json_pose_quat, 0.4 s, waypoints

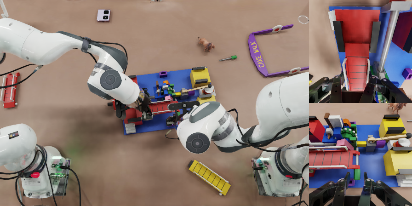R 194 -90 95, 50 6 -86, 15 -99 2, 36. L 226 36 104, 4 -36 -93, 99 15 -1, 52. Camera -94 15 1027, 35 1 -94, 1 -100 -1
{"right": {"position": [0.194, -0.090, 0.095], "rotation": [0.010, -0.962, -0.073, -0.263], "gripper": 0.036}, "left": {"position": [0.226, 0.036, 0.104], "rotation": [0.136, 0.639, 0.746, -0.126], "gripper": 0.052}}

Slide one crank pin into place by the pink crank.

{"right": {"position": [0.197, -0.089, 0.091], "rotation": [0.013, -0.963, -0.068, -0.259]}, "left": {"position": [0.226, 0.035, 0.104], "gripper": 0.012}}
